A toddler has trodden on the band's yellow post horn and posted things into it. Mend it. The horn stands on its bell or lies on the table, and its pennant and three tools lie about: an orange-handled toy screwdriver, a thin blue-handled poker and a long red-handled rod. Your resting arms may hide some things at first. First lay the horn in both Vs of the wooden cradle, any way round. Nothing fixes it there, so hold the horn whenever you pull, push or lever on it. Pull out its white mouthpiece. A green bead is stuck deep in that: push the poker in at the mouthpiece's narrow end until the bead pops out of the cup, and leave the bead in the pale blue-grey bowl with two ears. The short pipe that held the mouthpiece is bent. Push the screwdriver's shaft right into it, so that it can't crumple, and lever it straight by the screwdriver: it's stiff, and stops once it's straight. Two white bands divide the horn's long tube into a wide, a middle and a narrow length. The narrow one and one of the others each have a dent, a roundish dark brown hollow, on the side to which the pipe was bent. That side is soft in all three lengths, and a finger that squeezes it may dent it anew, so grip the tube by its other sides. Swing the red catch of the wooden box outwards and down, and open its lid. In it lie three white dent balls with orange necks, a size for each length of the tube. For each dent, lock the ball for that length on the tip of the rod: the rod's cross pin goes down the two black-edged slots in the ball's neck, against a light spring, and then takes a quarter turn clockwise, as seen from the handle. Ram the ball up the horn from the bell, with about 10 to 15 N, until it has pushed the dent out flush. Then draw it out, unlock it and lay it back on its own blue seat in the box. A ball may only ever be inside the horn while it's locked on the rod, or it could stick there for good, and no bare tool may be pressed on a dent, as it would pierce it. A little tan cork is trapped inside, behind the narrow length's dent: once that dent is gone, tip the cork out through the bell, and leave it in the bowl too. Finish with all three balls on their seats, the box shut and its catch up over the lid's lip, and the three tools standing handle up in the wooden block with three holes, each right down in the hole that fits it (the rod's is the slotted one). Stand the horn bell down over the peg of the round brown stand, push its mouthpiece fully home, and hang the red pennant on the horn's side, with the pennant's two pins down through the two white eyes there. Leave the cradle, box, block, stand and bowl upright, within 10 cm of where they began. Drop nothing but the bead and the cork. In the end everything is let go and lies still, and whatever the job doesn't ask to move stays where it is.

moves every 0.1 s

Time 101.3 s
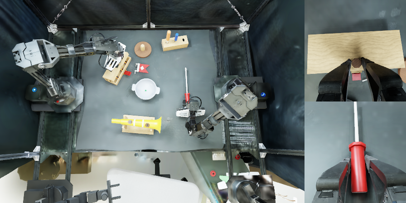C578 R558762313498545589600500502022 L458745357484598509546499589016

L491495504489500480490
L491497505490500480490
L492497505490500480490
L491498505489499480490
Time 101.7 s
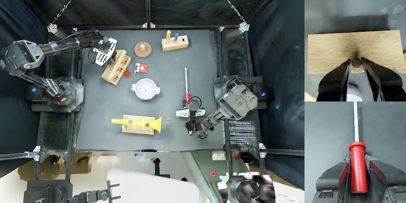C578 R558762313498545589600500502022 L454743358509600497547499588016

L492499505489499480490
L492500505489498479490
L492500505488498479490
L493501505488498479490
